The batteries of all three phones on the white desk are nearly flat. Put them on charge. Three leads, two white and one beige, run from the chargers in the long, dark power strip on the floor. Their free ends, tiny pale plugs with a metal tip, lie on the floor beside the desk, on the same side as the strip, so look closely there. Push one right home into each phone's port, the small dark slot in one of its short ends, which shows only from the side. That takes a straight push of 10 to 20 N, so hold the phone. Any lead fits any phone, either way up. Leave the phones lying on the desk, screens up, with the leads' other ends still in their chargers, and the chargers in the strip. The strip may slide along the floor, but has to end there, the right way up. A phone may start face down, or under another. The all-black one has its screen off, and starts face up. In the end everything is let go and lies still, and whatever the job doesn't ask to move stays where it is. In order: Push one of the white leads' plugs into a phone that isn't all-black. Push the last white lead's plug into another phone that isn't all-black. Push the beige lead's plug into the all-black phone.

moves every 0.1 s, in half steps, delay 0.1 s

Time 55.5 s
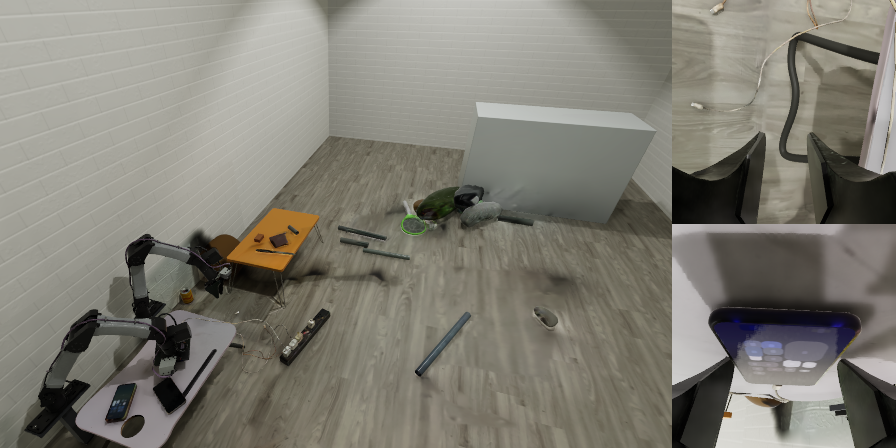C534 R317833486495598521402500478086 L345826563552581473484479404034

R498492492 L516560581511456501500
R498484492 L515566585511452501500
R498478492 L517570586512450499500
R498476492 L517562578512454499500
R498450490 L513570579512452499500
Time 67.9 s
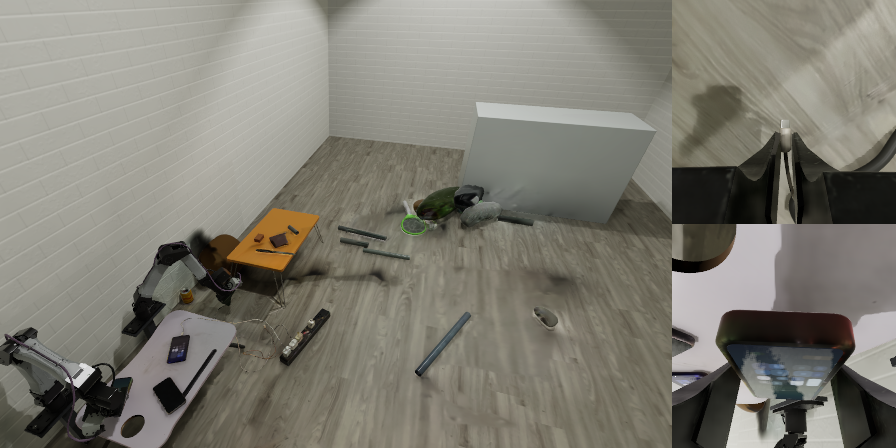C534 R285822423496598517401499484072 L341867585539590520554495416009

L534420512505516480492
L534416512507516478492
L537420516509512477492
L537426518509510477492
L535432518509508479492
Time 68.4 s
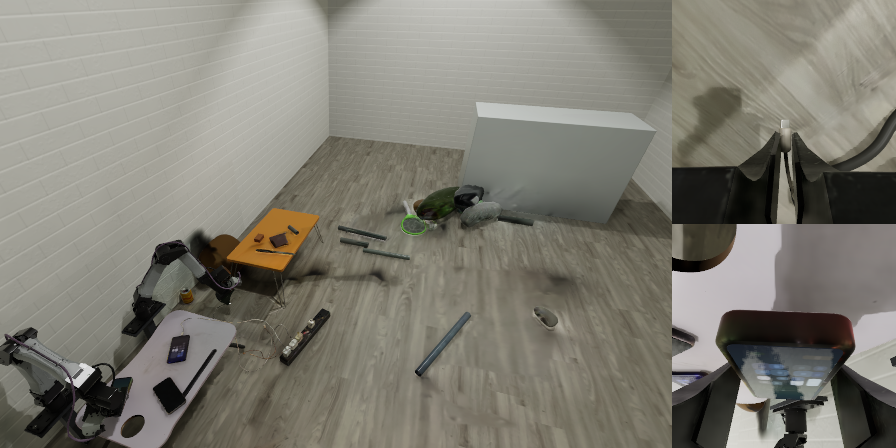C534 R285822423496598517401499484072 L341864584540590517551493414009

L533436519509506479492
L536434520509506479492
L538434520509506477492
L534438520509504479492
L527452516508504484492
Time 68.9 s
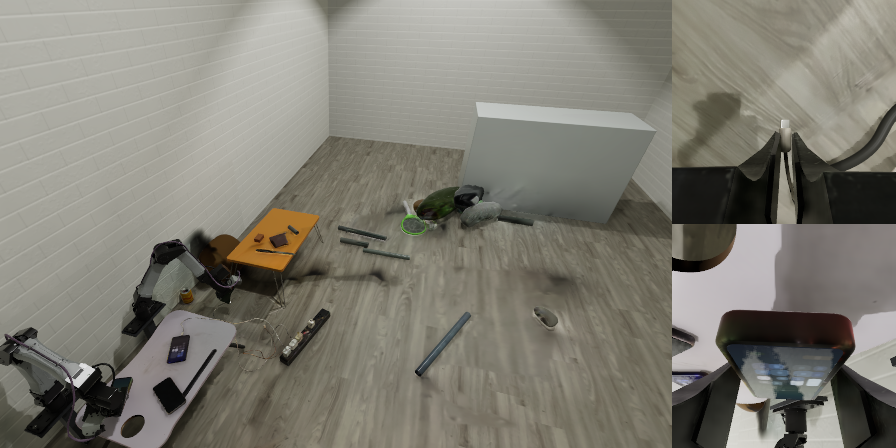C534 R285822423496598517401499484072 L343859585545588517548492413009

L519472512505502488492
L514488507504502493492
L507496504
L505496505
L503498503
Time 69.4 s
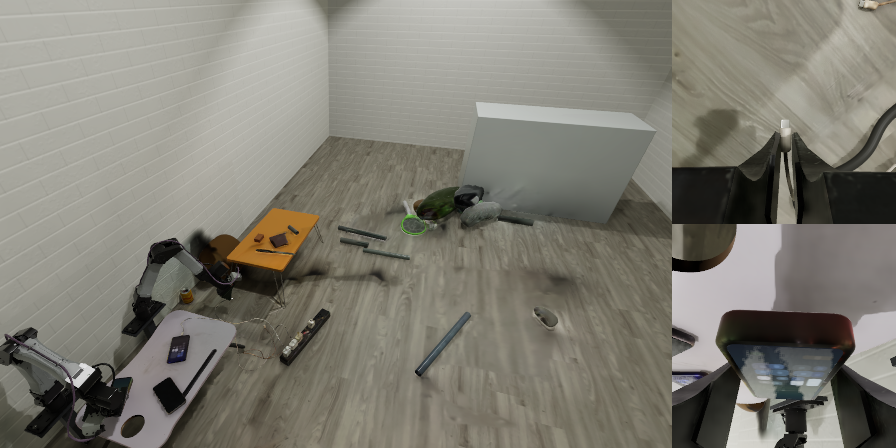C534 R285822423496598517401499484072 L345856586548586518547492412009

L503498503
hold
hold
hold
R529496509500502500490 L500480490499508502492
R557490521500506500490 L502462481497518503492
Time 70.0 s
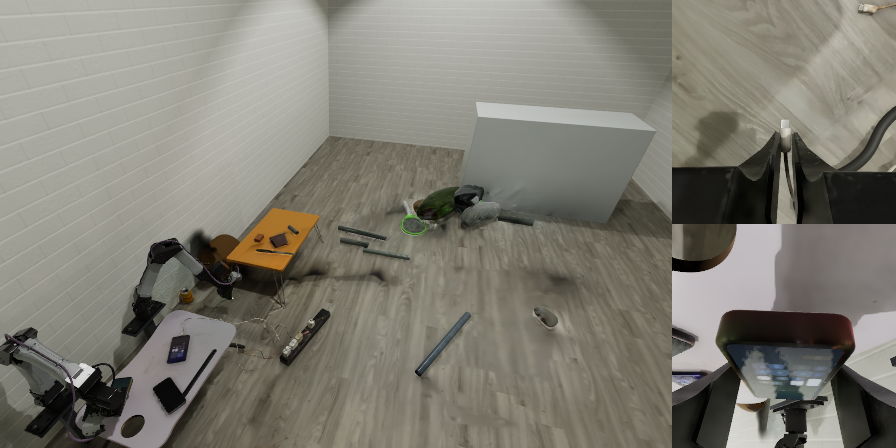C534 R287821423498599517401501484072 L346855586549585518546492411009

R579486530500508500490 L501444471495526505492
R555498530504510507490 L499454469495524505492
R545506532505512513490 L499458463494526508492
R547508534504514516490 L497458455492530510492
R565506540503514514490 L496450450490534511492
